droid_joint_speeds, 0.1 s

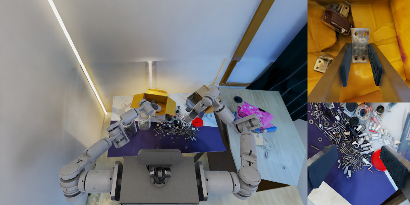R joints -21 68 43 -91 62 109 2, 474 -235 195, 20 14 -97, 76 -65 7, 60. L joints -144 -115 146 -32 -25 57 -35, 632 14 55, 38 -28 -88, -34 -93 15, 22. Camera -109 20 1275, 55 0 -83, 1 -100 0

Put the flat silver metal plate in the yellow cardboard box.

[0.00, 0.00, 0.00, 0.00, 0.00, 0.00, 0.00, 0.36, -0.07, 0.02, 0.67, 0.39, -0.59, -0.46, -0.06, 0.79]
